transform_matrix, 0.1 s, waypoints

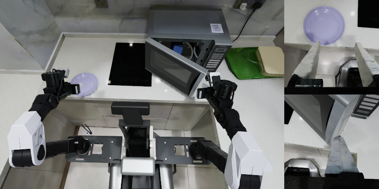R 271 -320 252, 86 4 -50, 8 -99 6, 2. L 276 351 223, 74 1 -67, 1 -100 0, 60. Camera -147 -36 888, 49 3 -87, 4 -100 -2
right matrix: 0.498 0.078 0.863 0.271 0.094 -0.995 0.036 -0.320 0.862 0.063 -0.503 0.252; gripper: 0.002
left matrix: 0.671 0.011 0.742 0.276 0.006 -1.000 0.009 0.351 0.742 -0.002 -0.671 0.223; gripper: 0.060

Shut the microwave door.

right matrix: 0.450 -0.182 0.874 0.270 -0.030 -0.981 -0.189 -0.290 0.892 0.059 -0.447 0.222; gripper: 0.001
left matrix: 0.675 0.004 0.738 0.276 0.003 -1.000 0.003 0.351 0.738 0.000 -0.675 0.222
